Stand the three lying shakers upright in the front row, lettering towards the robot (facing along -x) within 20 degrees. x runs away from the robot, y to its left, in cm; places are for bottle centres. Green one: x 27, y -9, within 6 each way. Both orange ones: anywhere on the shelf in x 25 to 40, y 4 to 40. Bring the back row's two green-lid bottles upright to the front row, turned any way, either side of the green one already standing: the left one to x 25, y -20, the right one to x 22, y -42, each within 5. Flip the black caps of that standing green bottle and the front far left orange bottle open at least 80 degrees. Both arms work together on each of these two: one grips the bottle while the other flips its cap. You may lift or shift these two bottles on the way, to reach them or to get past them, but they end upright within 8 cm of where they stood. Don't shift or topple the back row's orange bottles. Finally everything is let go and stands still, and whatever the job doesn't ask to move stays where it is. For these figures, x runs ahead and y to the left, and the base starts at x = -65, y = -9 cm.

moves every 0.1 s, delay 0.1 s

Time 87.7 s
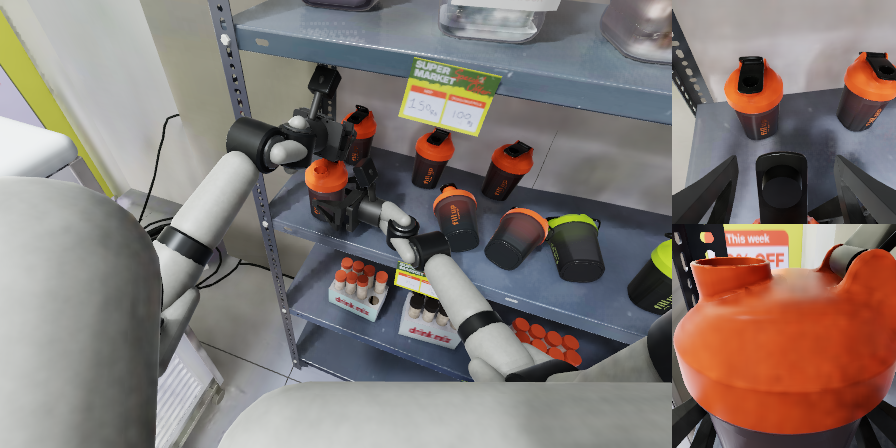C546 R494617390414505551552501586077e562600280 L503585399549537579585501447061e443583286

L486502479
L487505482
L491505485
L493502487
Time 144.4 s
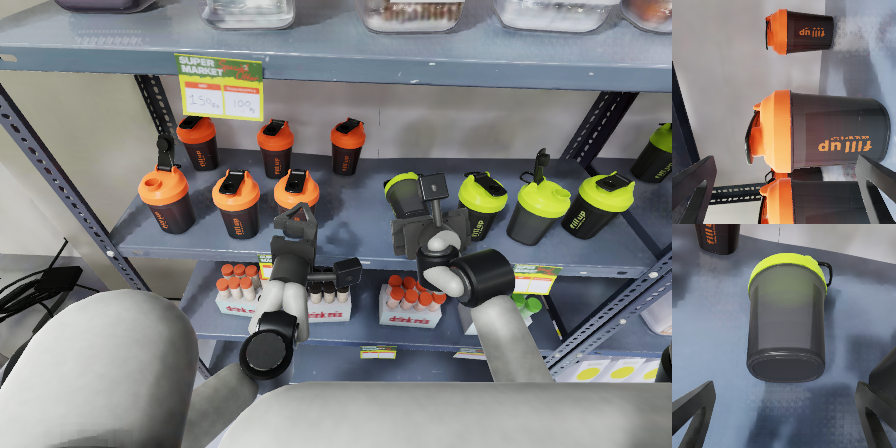C546 R540614364498546589599486510088e564608245 L484605354512505599494600496089e426591242

hold
R500498504 L502500501499500498500
R500498507 L503500501498501497500
R500498516 L507501503496503492500
R499498524e479500516 L511500505494505489500
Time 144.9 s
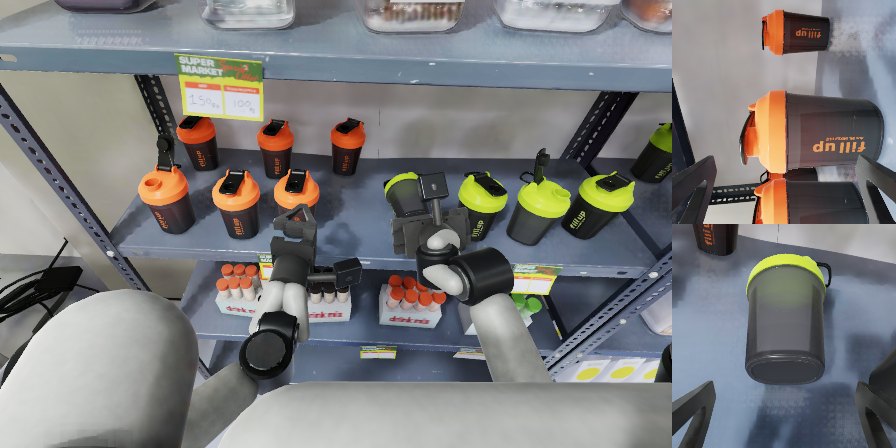C546 R540614366499547588599486509088e562608248 L485608354514509599499600491089e427591242

R498499529e475500518 L514497507493506486500
R496502529 L516496507492507484500
R498507523 L516497506491507484500e498497508
R500508518 L516497506491507484500e497496509
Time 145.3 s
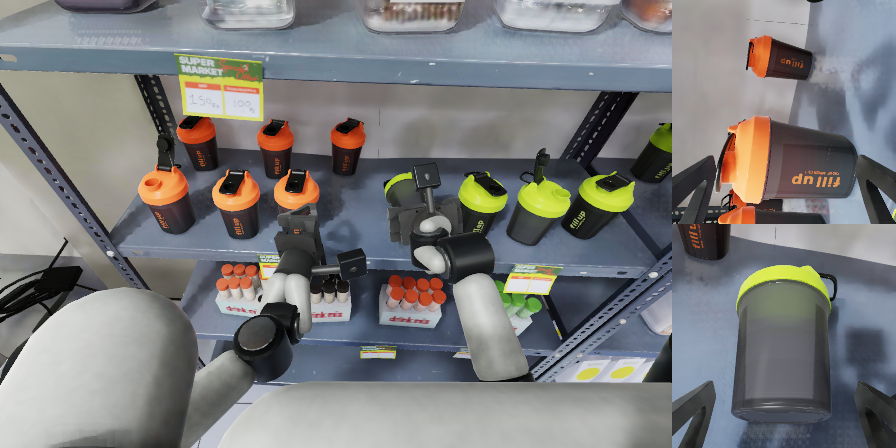C546 R540617376499547588599486509088e556608253 L491609356525517595519596478089e427591243

R499510511e487500502 L516494506491508484500
R500510507e485501499 L515495505491507485500
R498507503 L515494503491507485500
R499507501 L516493502490507484500
